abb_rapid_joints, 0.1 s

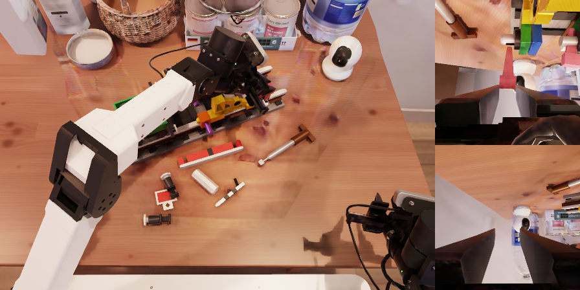R joints -9 23 25 -37 3 1, 213 -335 149, 80 -14 -58, 17 98 0, 28. L joints -37 137 121 -23 25 16, 477 -127 133, 32 -75 -58, 91 42 -4, 19. Camera 3 -4 784, 45 -2 -90, 2 -100 3
T_ROB_R: MoveAbsJ [-9.0,22.8,25.3,-37.2,3.1,0.6], vmax, fine, tool0;
T_ROB_R: g_MoveTo 28.0;
T_ROB_L: MoveAbsJ [-37.1,137.3,121.4,-23.2,25.4,16.4], vmax, fine, tool0;
T_ROB_L: g_MoveTo 19.3;

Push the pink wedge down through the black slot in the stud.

T_ROB_R: g_MoveTo 27.1;
T_ROB_L: MoveAbsJ [-37.0,137.9,121.4,-23.4,25.5,16.7], vmax, fine, tool0;
T_ROB_L: g_MoveTo 7.0;
